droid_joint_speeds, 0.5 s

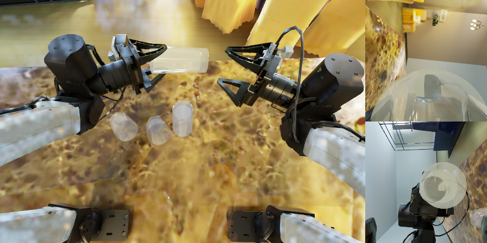R joints -5 79 31 46 -65 89, 334 -108 236, 50 87 -2, -2 -1 -100, 95. L joints -8 89 39 43 52 -89, 372 43 218, 49 -87 -7, 11 -2 99, 64. Camera 68 -8 544, 40 0 -92, 1 -100 1

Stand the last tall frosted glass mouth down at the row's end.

[0.00, 0.00, 0.00, 0.00, 0.00, 0.00, 0.02, 0.00, 0.01, 0.00, 0.03, 0.00, -0.01, 0.42]
